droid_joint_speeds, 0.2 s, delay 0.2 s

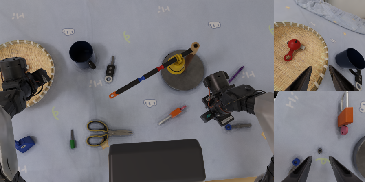R joints 17 105 -60 28 -6 -103, 293 -251 59, -1 0 -100, 88 48 -1, 41. L joints 6 106 -70 3 -7 -21, 463 352 121, 55 -5 -83, 30 -92 26, 38. Camera 168 32 1002, 23 -2 -97, -8 -100 0

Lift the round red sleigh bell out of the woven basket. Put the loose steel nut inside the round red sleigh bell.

[0.00, 0.00, 0.00, 0.00, 0.00, 0.00, 0.56, 0.22, 0.17, 0.34, -0.76, 0.09, 0.50, 0.59]
